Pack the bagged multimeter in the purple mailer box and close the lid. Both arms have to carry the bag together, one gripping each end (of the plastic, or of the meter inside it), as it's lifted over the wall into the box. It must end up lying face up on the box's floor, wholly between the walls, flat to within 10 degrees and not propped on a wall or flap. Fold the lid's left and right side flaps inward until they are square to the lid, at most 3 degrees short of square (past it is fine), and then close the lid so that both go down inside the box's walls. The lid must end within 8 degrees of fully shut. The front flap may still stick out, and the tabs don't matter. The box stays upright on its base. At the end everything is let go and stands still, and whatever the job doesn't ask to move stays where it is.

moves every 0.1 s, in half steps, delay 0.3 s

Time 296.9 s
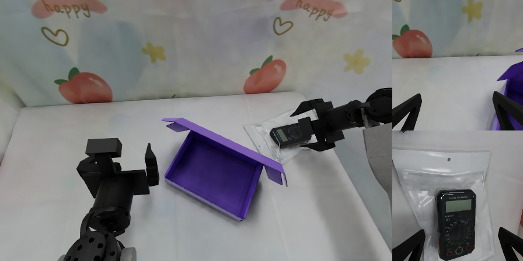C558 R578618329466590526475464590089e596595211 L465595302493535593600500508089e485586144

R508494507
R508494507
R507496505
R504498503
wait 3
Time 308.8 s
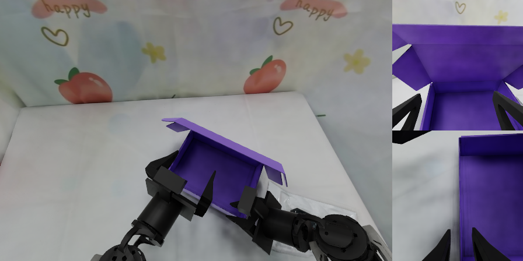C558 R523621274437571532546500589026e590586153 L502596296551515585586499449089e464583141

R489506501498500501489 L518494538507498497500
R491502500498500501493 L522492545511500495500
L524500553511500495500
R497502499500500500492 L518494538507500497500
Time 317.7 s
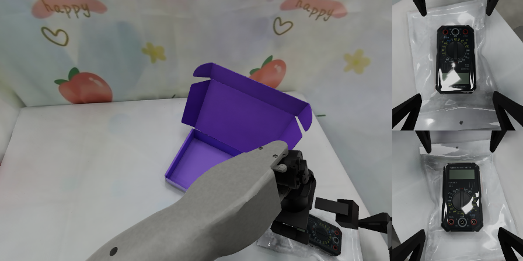C558 R589621257448581526545500589089e607574136 L565621270549583474455498411089e449585222

R493518503e474510506 L506520495
R491516504 L505520496
R492514502 L505518493
R494512501 L505516496
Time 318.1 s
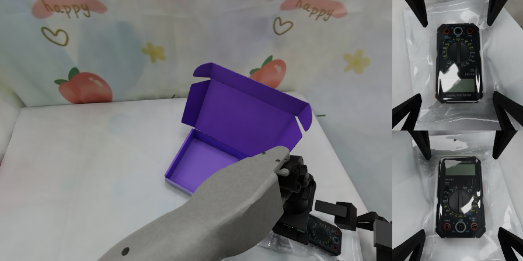C558 R588626258448581526545500589089e605575137 L567625270549583474455499411089e452586221

R495514503 L505516496
R493514503 L505516493
R493512503e485506505 L504514494
R495506503500500500492e486504503 L502508495500498500492
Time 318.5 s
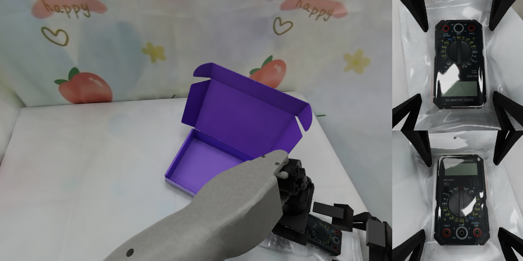C558 R587629258447581526545500589089e603576138 L568628270549583474455499411089e453586221

R496500500500500500492 L501504497500498500492
R497500499500500500484 L501502497500500500484
R497500499500500500484 L499502498498500501484
R499500498500500500484 L499500498498500501484
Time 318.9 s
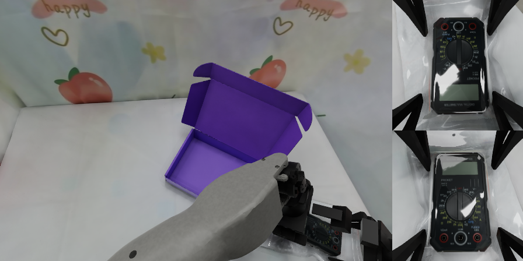C558 R586630259448581526545500589083e601577139 L568630269549583474455499411083e453587220

R499500498500500500484 L501500497499500498484
R499500498500500500492 L500500500500500500492
R500500500500500500492 L499502498500500500492
R500500500500500500492 L499500498500500500492
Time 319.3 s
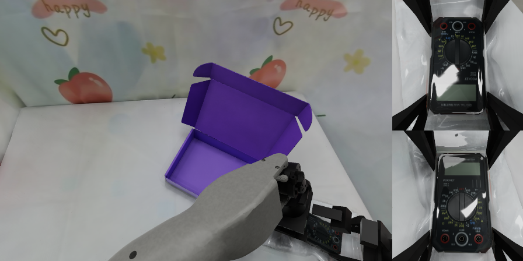C558 R586630259448581526545500589067e601577139 L568630269549583474455499411067e453587220

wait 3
R498488501 L498490501
R498476501500498500490 L497478499500498500490
R495454504500496500490 L496454502500496500490
R493436508501494502490 L496436502499494498490
R480426514 L481426507501494497490
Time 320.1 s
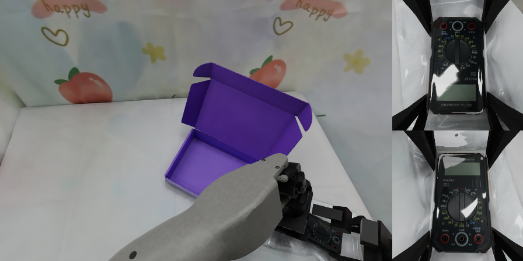C558 R586630259448581526545500589067e601577139 L568629269549583474455499411067e453587220

R463422520503494501490 L465424510502494499490
R442448528 L446448517
R428478530 L434478523
R436494524 L440496518
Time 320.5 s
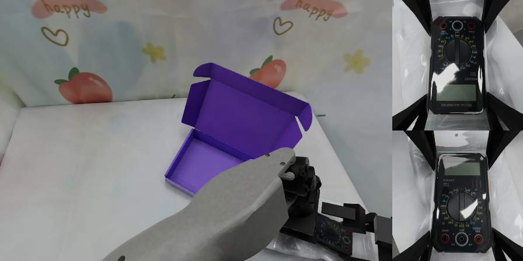C558 R584619259447582523541501591067e604577140 L566619268550583475458498409067e450586220

R436496520 L439498516
R434496523 L434500519
R439496521 L440498518
R435494523e486516527 L438496519
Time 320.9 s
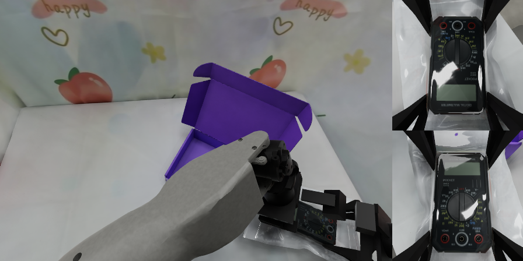C558 R572614264447582523540500592067e602581144 L554614273550583476459498409067e441582220

R437496522e486514527 L438498519
R443496521 L441498520
R465496515 L466498512
R472496511 L473500509e475484503
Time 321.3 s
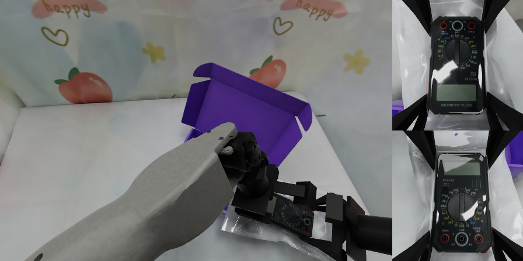C558 R560614268447582523540500591067e598583148 L542614277550583476459498409067e434579218

R469496510 L471498510e474482506
R468496511 L472494511
R470494512 L472496511
R478496510 L481498507
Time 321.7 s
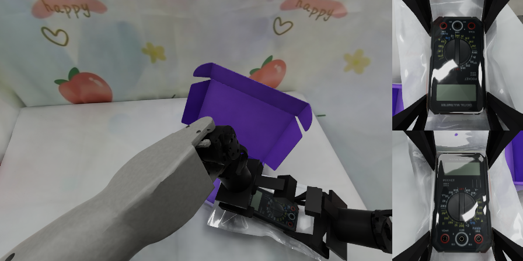C558 R553614270447582523540500592067e596585152 L535614279550583476460498408067e429577217

R482496509 L483498506
R482496509 L485498505
R479496508 L485498505
R479494508 L485498505
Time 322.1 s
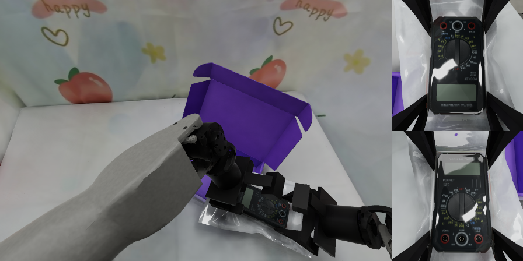C558 R549614271447582523540500592067e594586153 L531614280550583476460498408067e425575217

R483496506 L489496505
R489496505 L495496503
R495496503
R496496502
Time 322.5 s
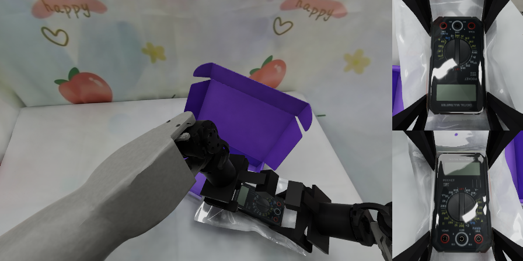C558 R546614272447582523540500592067e593587155 L528614281550583477460499408067e424574217

R496496502
R495496503
R496496502
R496496502
R496498502
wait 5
R479500521 L479502521
R458502542 L458502542
R463500538 L466502534
R462498541 L466502536
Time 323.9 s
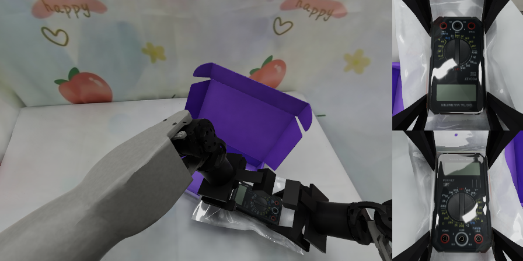C558 R545614273447582523540500592067e592587156 L527614282550583477460499408067e423573217

R460500546 L457504543
R468506531 L466506534
R465500537 L464504535e485480520
R459500544 L457500545e484476526
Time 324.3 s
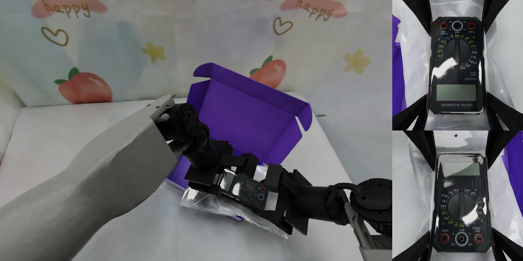C558 R537614280447581524540500591067e588590164 L519614290551583477459499409067e421571219

R468504535 L464504535
R475518535 L474520533
R480534532 L478534533
R486534522 L485534523
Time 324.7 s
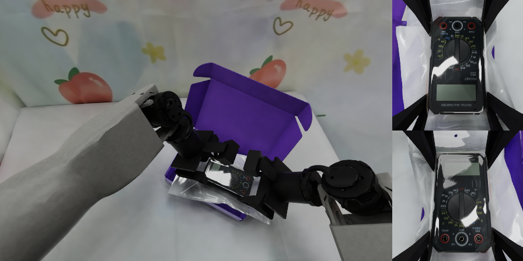C558 R530615288447581523540500591067e584592172 L511615297551583476460498408067e419568222

R497536508 L493534512
R506536504 L503534505
R505538502 L504538503e507504505
R505536497e518502500 L504534503e505502506
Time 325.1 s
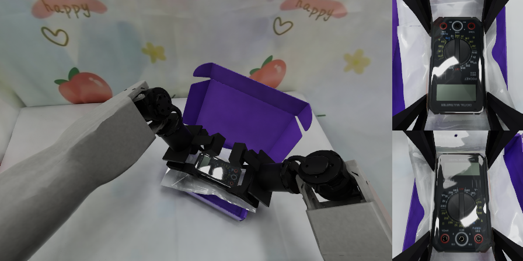C558 R525619293446581523540500592067e580593177 L507619302550583476460498408067e419568224

R506530499e523502502 L503528501
R505518497 L503516501
R508516498 L505514502
R506518499 L501516502
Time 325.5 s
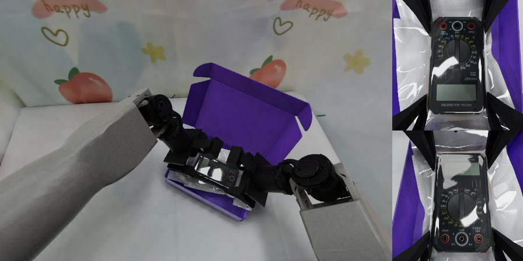C558 R525625294446581524540500591067e580593177 L507625303550583477460499408067e420568225

R505522497 L501518502
R505520497e516502501 L501516502
R505518496e519502502 L503514501
R505516496 L503514501
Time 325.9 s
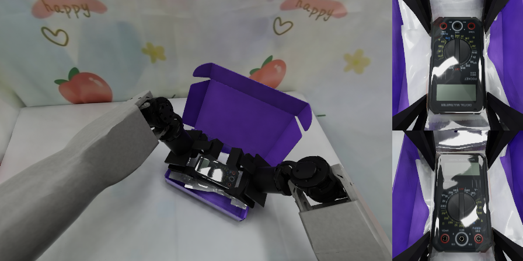C558 R526627294446581524541500591067e582593177 L507627303550583477460499409067e421569225

R507512497499498498514 L504510500500500500514
R505508497499498498513 L503506501500500500513
R505506497499500498510 L501504502500500500510
R505508497 L499504503
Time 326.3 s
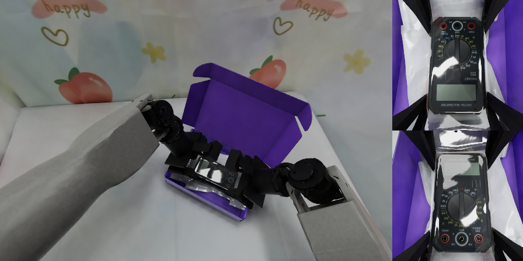C558 R526629294446581524541500591068e584594177 L507629303550583477459499409068e422569225

R507508497 L496504502
R505506496 L496504502
R505506497
R504504498
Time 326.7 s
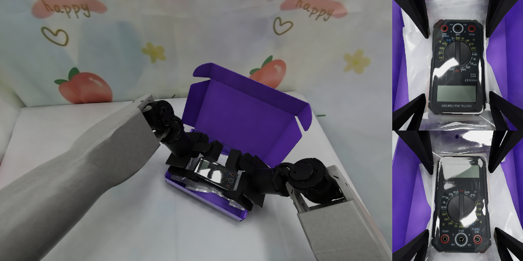C558 R525629294446581524540500591079e584594177 L508629303551583476460499409078e421569225

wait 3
R510462497503500505500 L490456507499490494500
R516424492506502513500 L479410512497480486500
R539408492509502518492 L466404526498472479492
R560420491509504518492 L441432538500468482492
R569444491508502516484 L444458532497470484484
R564458489507502514484 L457472516494474483484
R548466490506500513484 L469482510496480487484
